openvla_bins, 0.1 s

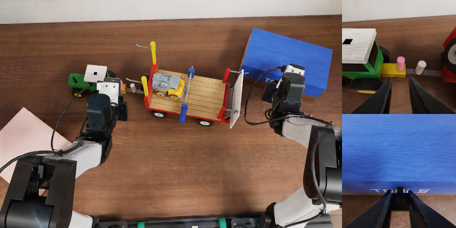R 356 -97 925, 26 -50 83, 94 31 -12, 24. L -170 -62 889, 7 -62 78, 100 8 -3, 26. Camera 898, 0 -36 -93

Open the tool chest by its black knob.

129 124 117 130 128 128 53 128 128 128 128 128 128 67
